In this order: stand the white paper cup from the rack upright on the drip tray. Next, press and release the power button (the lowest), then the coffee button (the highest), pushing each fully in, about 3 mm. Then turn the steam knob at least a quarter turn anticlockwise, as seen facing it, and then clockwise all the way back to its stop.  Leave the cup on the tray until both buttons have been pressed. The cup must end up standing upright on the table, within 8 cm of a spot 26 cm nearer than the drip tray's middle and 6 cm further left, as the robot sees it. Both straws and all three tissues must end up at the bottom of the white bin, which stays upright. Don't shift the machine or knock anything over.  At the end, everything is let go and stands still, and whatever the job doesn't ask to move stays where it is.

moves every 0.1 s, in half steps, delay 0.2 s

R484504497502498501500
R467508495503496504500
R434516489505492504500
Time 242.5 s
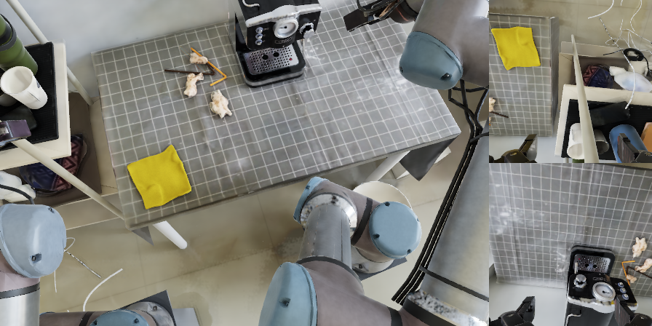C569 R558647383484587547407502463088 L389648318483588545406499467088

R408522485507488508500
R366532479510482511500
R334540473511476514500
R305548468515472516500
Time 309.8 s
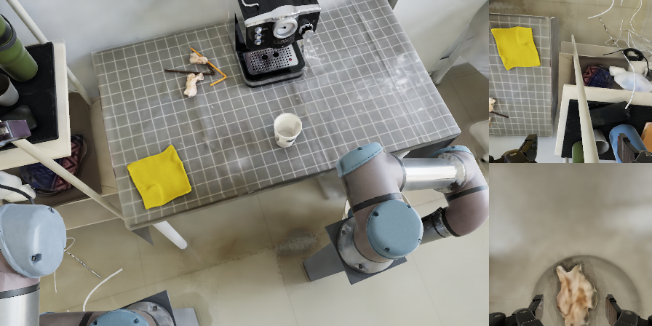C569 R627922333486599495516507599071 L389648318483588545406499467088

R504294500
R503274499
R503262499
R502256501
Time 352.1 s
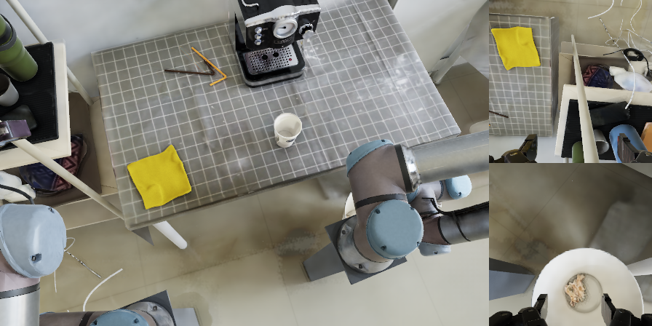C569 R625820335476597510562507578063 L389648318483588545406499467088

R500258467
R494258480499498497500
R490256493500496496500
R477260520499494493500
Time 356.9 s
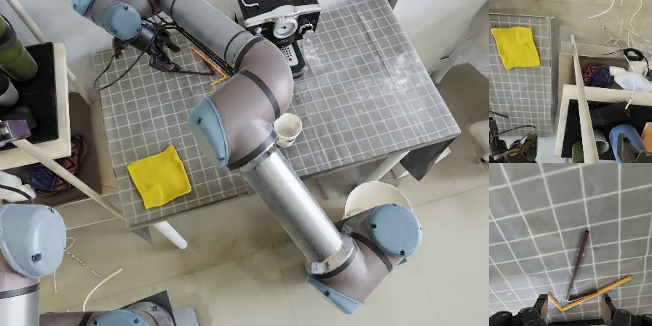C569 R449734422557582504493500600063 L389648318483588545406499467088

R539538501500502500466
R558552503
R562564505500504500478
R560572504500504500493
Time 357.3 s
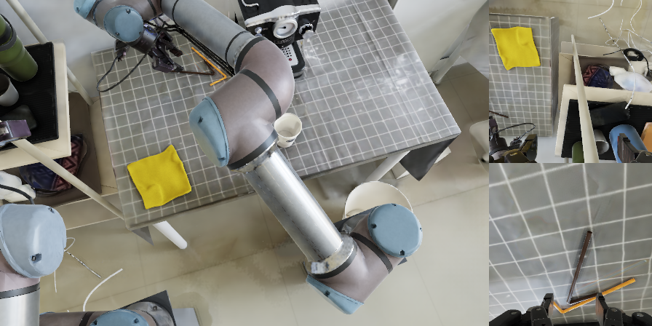C569 R451737422558582504492500600043 L389648318483588545406499467088

R549568503
R539562503
R528546502
R519532502
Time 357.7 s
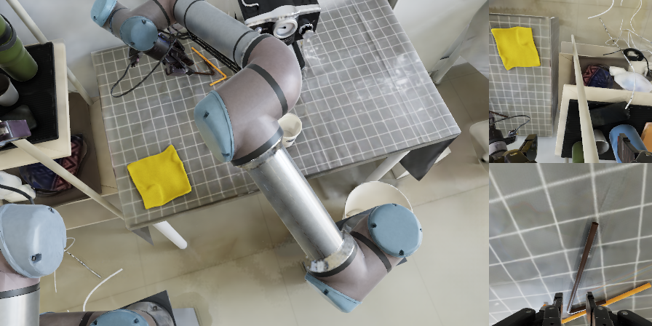C569 R458745422558582503494500600029 L389648318483588545406499467088

R513518501
R508508502
R505502503
hold
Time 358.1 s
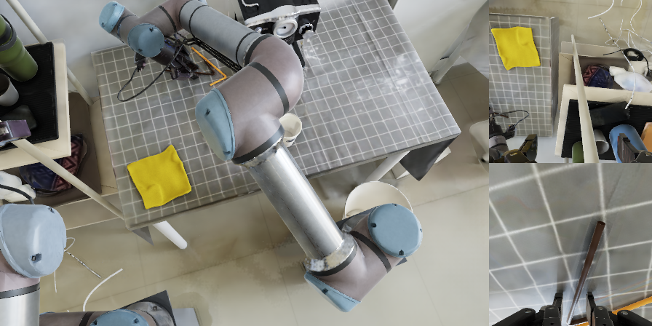C569 R460750422558582503494500600029 L389648318483588545406499467088

hold
hold
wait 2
R504498502500500500472
R504498502500500500472
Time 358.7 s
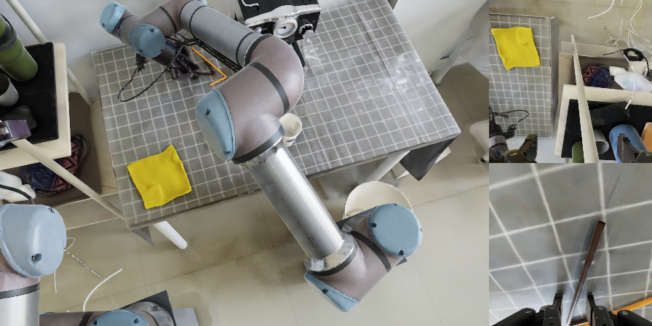C569 R460750422558582503494500600029 L389648318483588545406499467088

R504498502500500500472
hold
R503498499500502500484
R501498498500502500495
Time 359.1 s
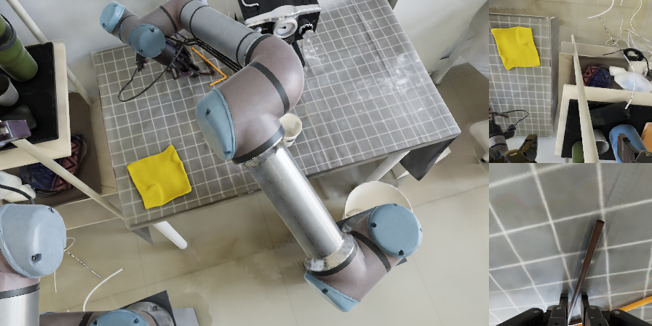C569 R460750423558582504494500600011 L389648318483588545406499467088

R501498498500502500495
R501498498500500500495
R498488499
R494478499
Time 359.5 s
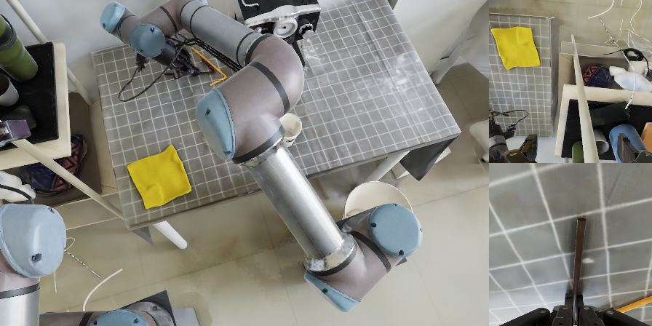C569 R460750423558581503494500600005 L389648318483588545406499467088

R485450499
R476424500
R467404500
R463392498
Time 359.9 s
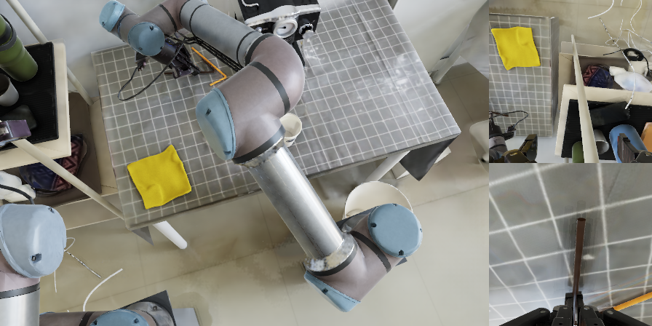C569 R460748422558581503494501600005 L389648318483588545406499467088

R467404500
R472420498
R480446500
R487466499
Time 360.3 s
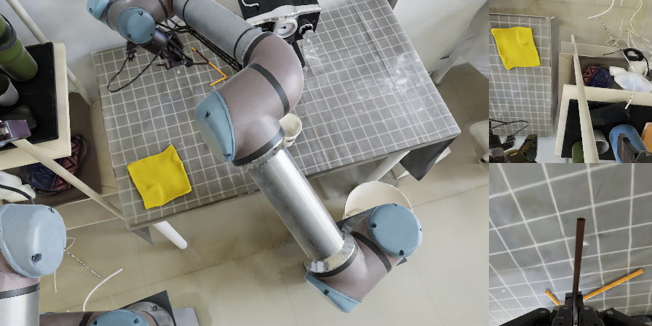C569 R457738422558581503494501600005 L389648318483588545406499467088

R492482498
R494492499
R496496500
R496498500
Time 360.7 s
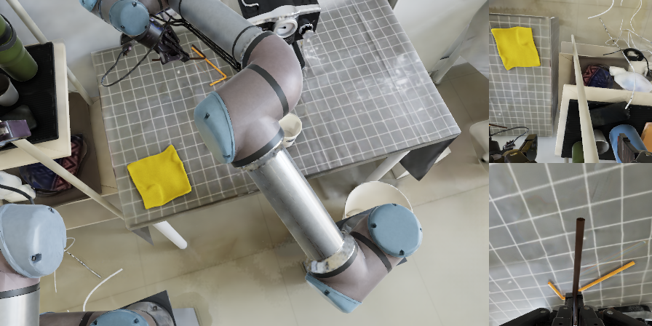C569 R455731422558581503494500600005 L389648318483588545406499467088

hold
hold
hold
hold
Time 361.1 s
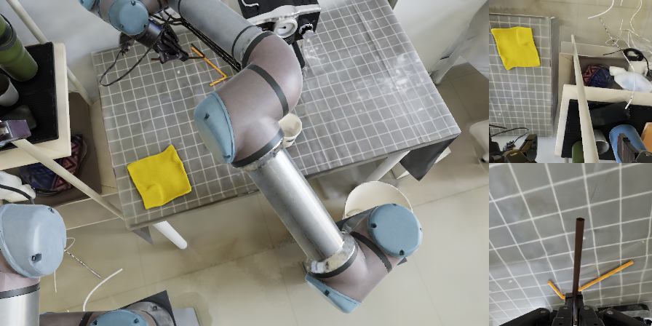C569 R454731422558582503494500600005 L389648318483588545406499467088

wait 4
R510496489499500502495
R519492478
R542482449499498506495
R560468424498498508495
R588456389499496513495
R610446361498494514495
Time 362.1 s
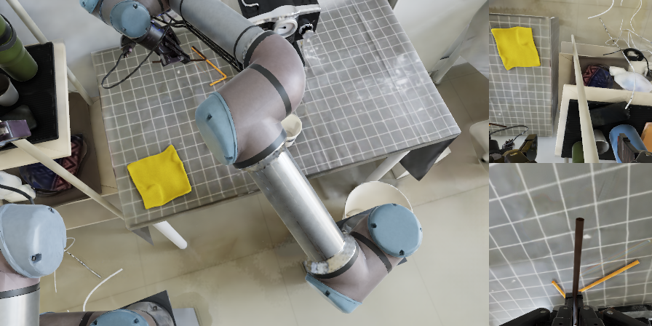C569 R456731420557582503494501600005 L389648318483588545406499467088

R631440343497492516495
R646438335496492518495
R664440339496492518495
R677444345496490518495
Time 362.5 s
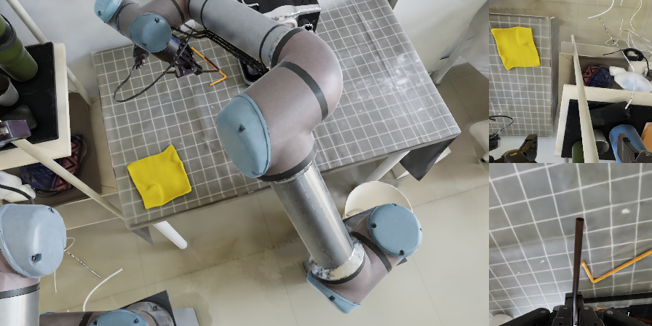C569 R468725405553585504491501600005 L389648318483588545406499467088

R694448361497490521495
R706454378497490521495
R717462401497490521495
R726468419495490520495
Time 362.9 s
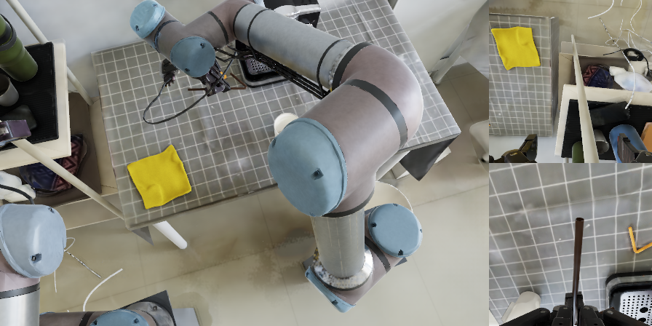C569 R489718386546589504487502599005 L389648318483588545406499467088

R734474440496490518495
R737478457496492518495
R740482469496492518495
R741484477498492519495
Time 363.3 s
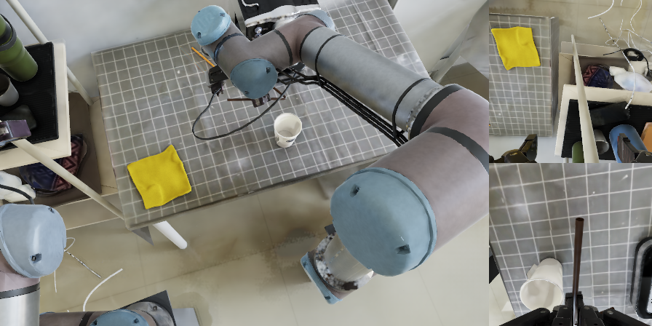C569 R516713376538592504483503599005 L389648318483588545406499467088

R740486478498492519495
R741486481498490519495
R741488477499490517495
R740490474497490516495
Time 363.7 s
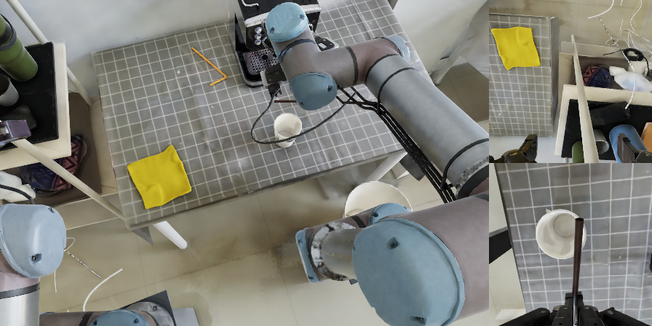C569 R546711374530595503480503598005 L389648318483588545406499467088

R740496465496490518495
R739500458496490518495
R734510444498490519495
R731518432498490519495
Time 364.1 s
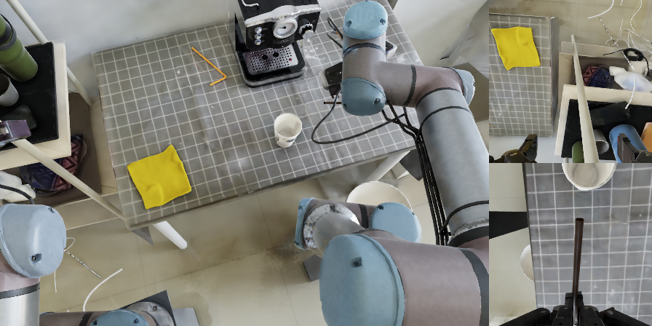C569 R575710371523597503476503597005 L389648318483588545406499467088

R719532411498490519495
R710544393498490519495
R688564370498490519495
R667580351498490519495
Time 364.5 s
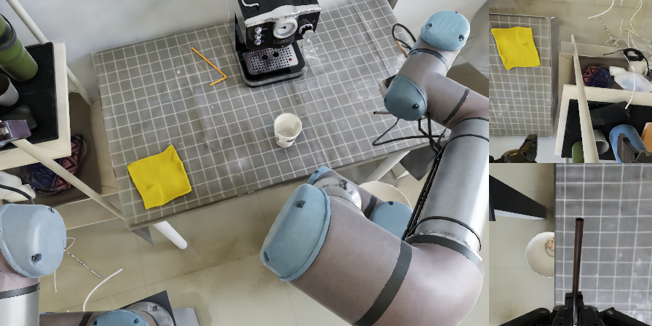C569 R603712364515599502471503596005 L389648318483588545406499467088

R641608346498492519495
R622632345499492517495
R597664364498494514495
R578688382499494513495
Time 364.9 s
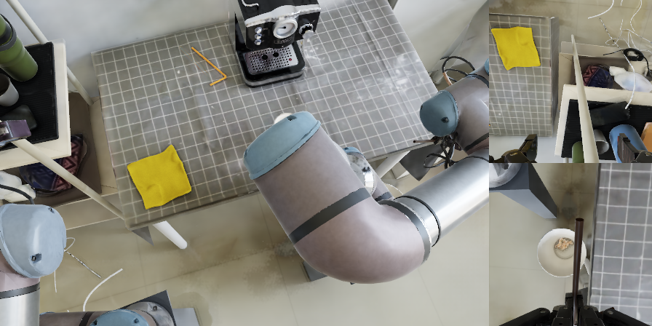C569 R625721347507600501467502595005 L389648318483588545406499467088

R555710411498496508495
R540724435499496506495
R521732461
R508736479
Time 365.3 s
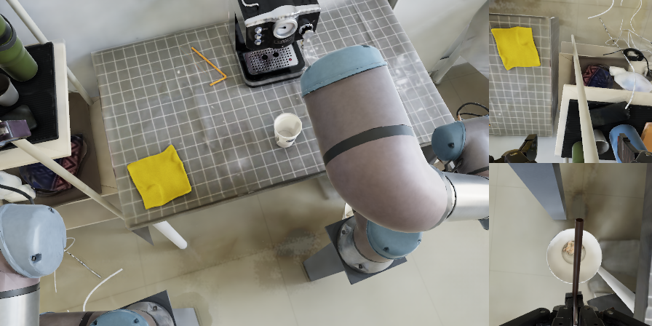C569 R636743333502600500465501594005 L389648318483588545406499467088

R498738495
R492740503
R489742508
R486746511
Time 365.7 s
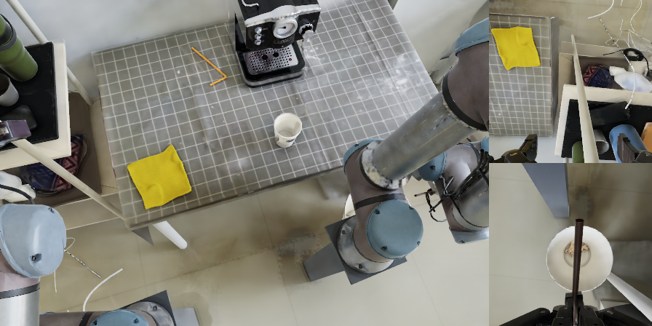C569 R639772330500600500464500593005 L389648318483588545406499467088

R487746514
R484748515
R484748515
R486748516
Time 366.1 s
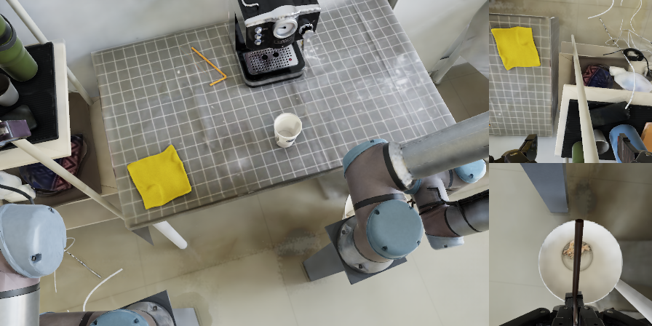C569 R638801331500600500464500593005 L389648318483588545406499467088

R487748514
R489748515
R490746511
R491746509
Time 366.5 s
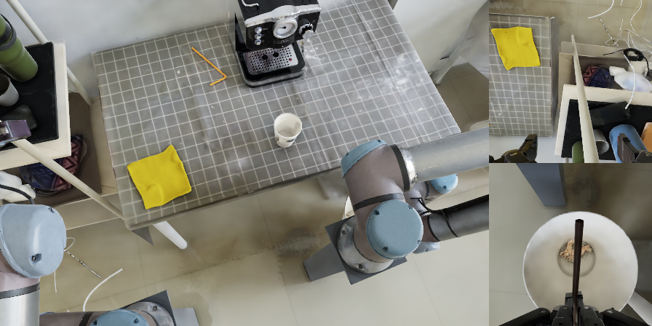C569 R637831333500600500464500593005 L389648318483588545406499467088

R493746506
R494746504
R495746502
R496746500
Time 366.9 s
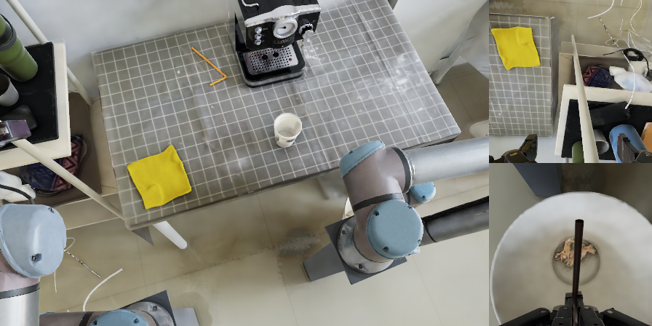C569 R637860334500600500464500593005 L389648318483588545406499467088

R497742501
R497740501
R497716501
R497692501
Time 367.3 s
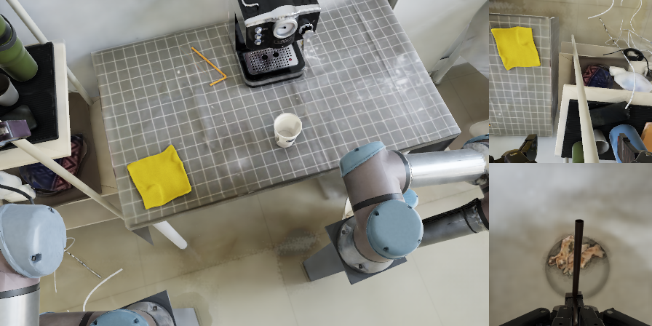C569 R636886334500600500464500593005 L389648318483588545406499467088

R498648499
R500610500
R500570500
R500542500
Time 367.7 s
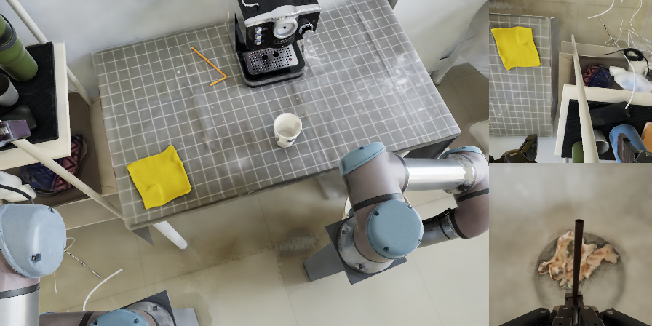C569 R636914334500600500464500593005 L389648318483588545406499467088

R500522500
R500510500
R502504501
hold
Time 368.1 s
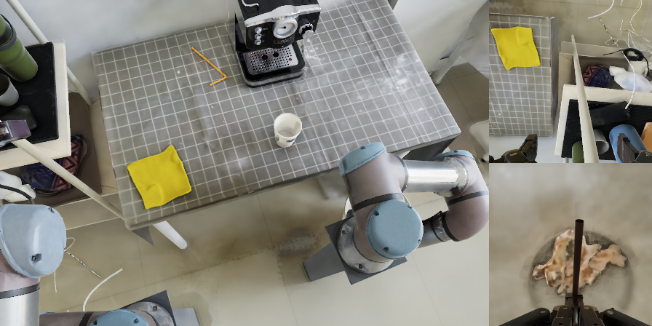C569 R636920334500600500464500593005 L389648318483588545406499467088

hold
hold
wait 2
R500498500500500500540
R500498500500500500540
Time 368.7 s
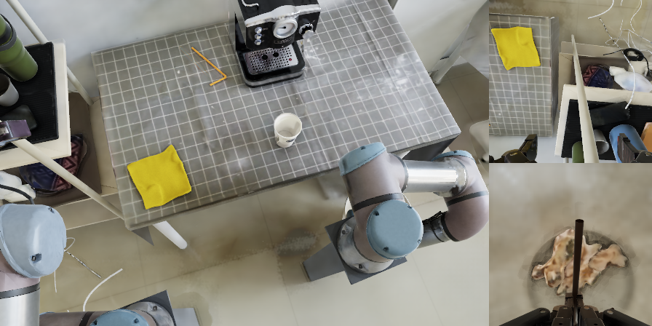C569 R636921334500600500464500593005 L389648318483588545406499467088

R500498500500500500540
R500498500500500500540
R502484501500500500532
R502472501500500500517
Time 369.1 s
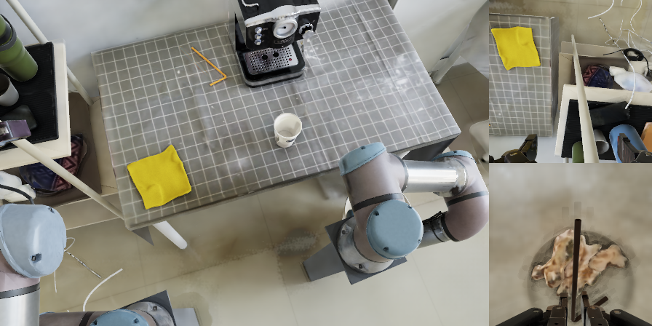C569 R636921334500600500464500593024 L389648318483588545406499467088

R502438501
R502408501
R500362500
R500324500
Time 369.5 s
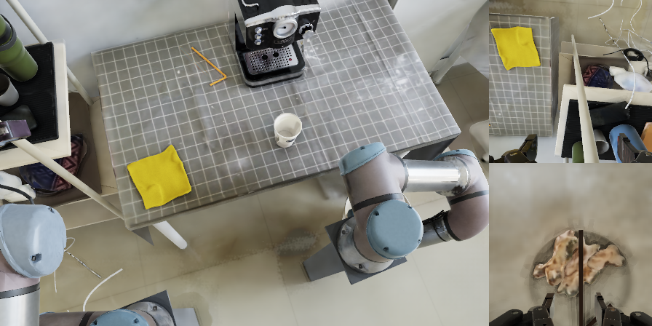C569 R636919334500600500464500593048 L389648318483588545406499467088

R500294500
R500274500
R500262500
R500256500
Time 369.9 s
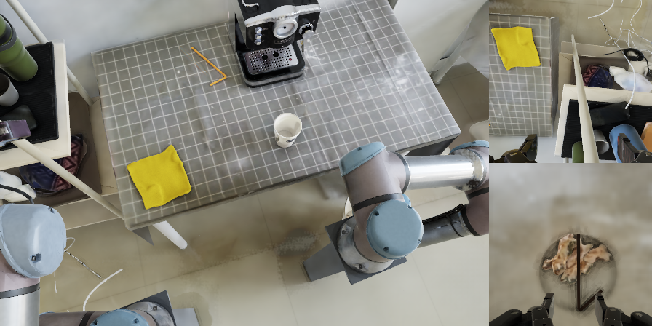C569 R636901334500600500464500593049 L389648318483588545406499467088

R498254499
R499254497
R498252495
R500252491
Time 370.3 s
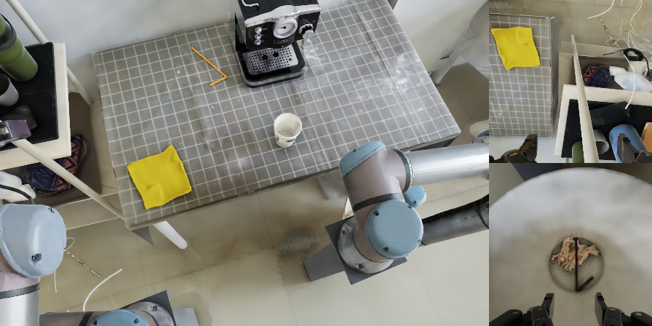C569 R636869334500600500464500593049 L389648318483588545406499467088

R501252487
R501254485
R501254483
R500256480
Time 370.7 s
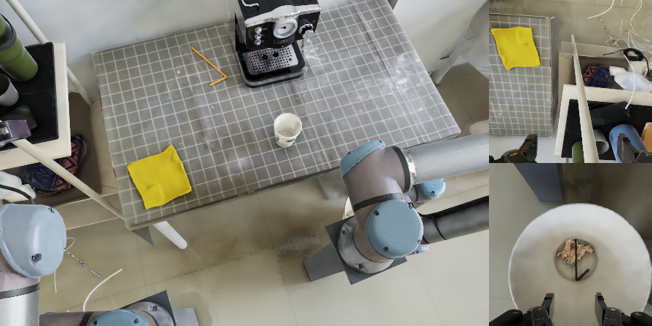C569 R637839333500600500464500593049 L389648318483588545406499467088

R500256480
R499256479
R496256485
R493256488
